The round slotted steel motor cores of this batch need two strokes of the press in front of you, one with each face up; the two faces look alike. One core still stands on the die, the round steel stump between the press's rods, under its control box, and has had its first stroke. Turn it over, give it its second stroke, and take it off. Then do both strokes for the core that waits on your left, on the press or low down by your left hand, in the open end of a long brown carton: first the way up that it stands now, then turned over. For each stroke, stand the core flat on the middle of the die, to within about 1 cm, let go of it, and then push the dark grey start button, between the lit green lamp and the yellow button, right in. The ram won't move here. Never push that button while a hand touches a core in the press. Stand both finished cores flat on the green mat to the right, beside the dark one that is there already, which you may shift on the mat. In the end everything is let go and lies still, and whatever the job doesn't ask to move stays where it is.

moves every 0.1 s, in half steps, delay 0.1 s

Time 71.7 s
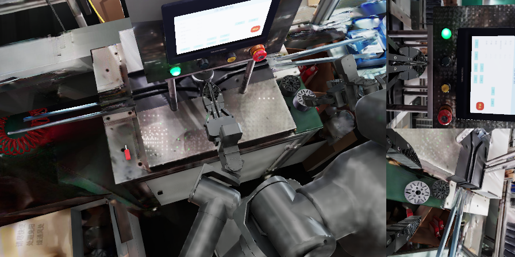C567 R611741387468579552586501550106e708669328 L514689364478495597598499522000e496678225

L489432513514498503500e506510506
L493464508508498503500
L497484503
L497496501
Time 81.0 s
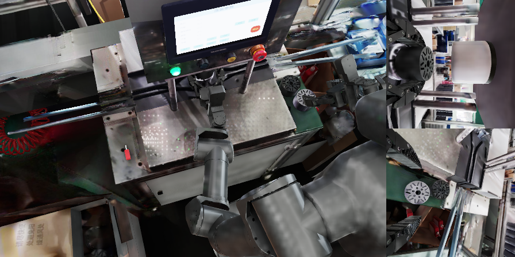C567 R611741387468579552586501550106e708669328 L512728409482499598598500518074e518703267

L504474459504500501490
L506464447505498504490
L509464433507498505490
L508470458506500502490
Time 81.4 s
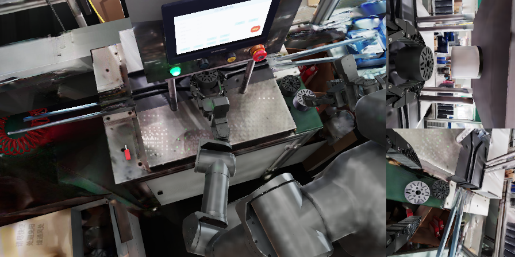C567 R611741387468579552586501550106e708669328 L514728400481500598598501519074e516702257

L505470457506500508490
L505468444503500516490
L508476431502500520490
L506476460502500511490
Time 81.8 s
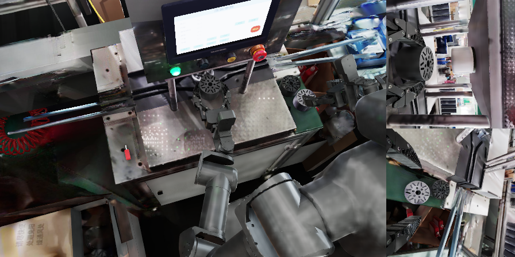C567 R611741387468579552586501550106e708669328 L516727388482500598598508518074e513700247

L506480460502500518490
L504478446501500528490
L506484453498500523490
L508486452498500523490
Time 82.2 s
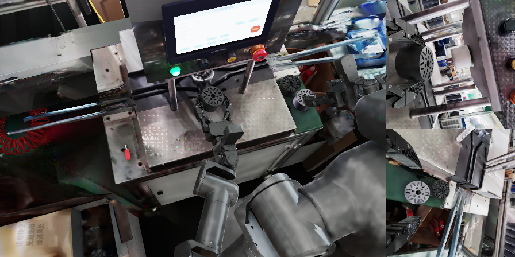C567 R611741387468579552586501550106e708669328 L517728376482501598595525518074e509695237

L510480442501500528490
L510486453501502522490
L511488457500502519490e497480465
L508482458501500522490e497480465
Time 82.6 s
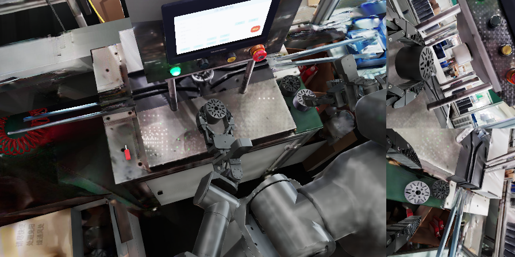C567 R611741387468579552586501550106e708669328 L519728365482501598590542516074e506690230

L504484459500498519490
L499482472501500515490
L501480479504500512490
L500480483505498510490
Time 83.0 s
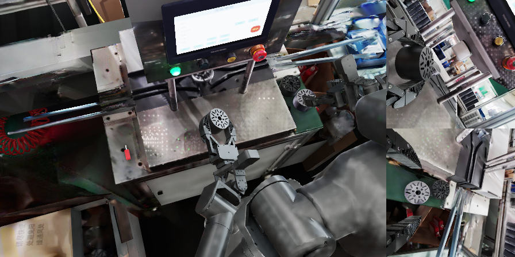C567 R611741387468579552586501550106e708669328 L520729357482503598584552514074e505686225

L500480487503500510490
L501480490504500508490
L501478492504500508490
L501480492504500508490
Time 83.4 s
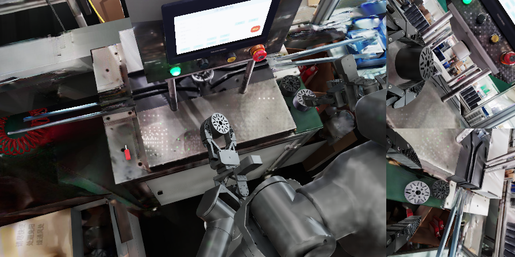C567 R611741387468579552586501550106e708669328 L520730353482503598580558513074e504684223

L501480492504500506490
L499480496505500504490
L499478502506500502490
L498478506506498502490
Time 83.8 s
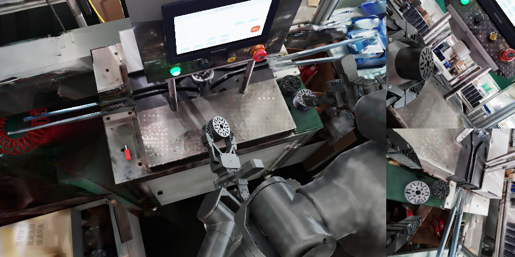C567 R611741387468579552586501550106e708669328 L521730350482503598578561512074e504682222

L497478508506498502490
L499478508506500500490
L499476508506500500490
L499478508506500500490
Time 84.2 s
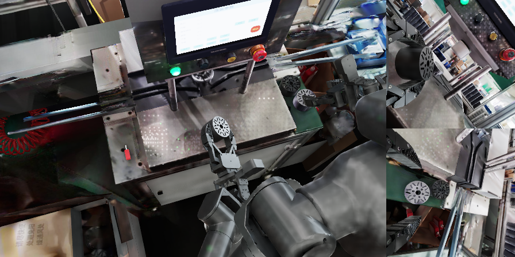C567 R611741387468579552586501550106e708669328 L521730350482503598578561513074e504682221

L497478508506500500490
L497478508506500500490
L497478508506500500490
L497480508
L497480508
L498484506
L498484506
L498484506
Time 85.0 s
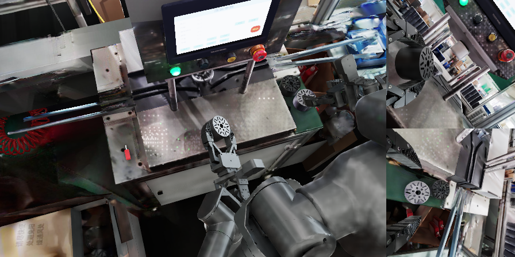C567 R611741387468579552586501550106e708669328 L521729351482502598578561513074e504682221

L498488506
L499488504
L499488504
L499490504
L501490504
L501490504
L501490504
L499490504
L499490504
L499492502
L499492502
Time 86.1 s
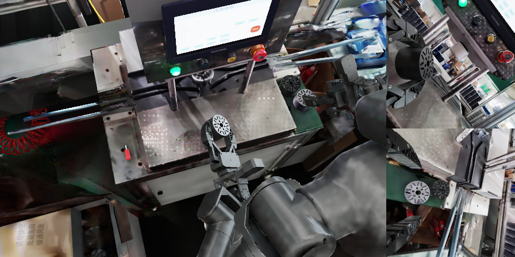C567 R611741387468579552586501550106e708669328 L520728351482501598578561514074e504682222

L499494502
L499494502
L499494502
L499494502
L499494502
L499494502
L499494502
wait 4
L500500500492500548490
L500500500482500593490
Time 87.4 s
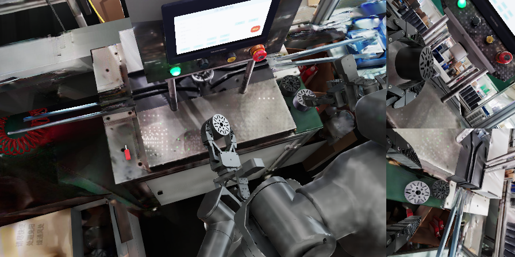C567 R611741387468579552586501550106e708669328 L520727351482500598578561514074e504682222

L504500499479500607490
L507500498479500607490
L505502498479500607490
L503506497481500601490
